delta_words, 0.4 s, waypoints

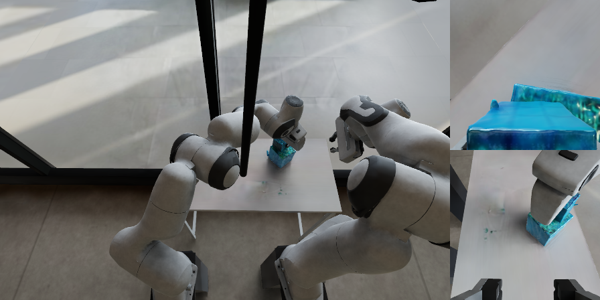R 417 869 532, -47 88 6, 14 0 99, 37. L 245 1003 640, 0 100 0, 68 0 -74, 56. Camera 1132, -2 86 51, 100 3 0

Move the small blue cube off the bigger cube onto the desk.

R right 0 tipaway 0 open 4 L left 39 up 40 near 10 tipaway 0 close 5
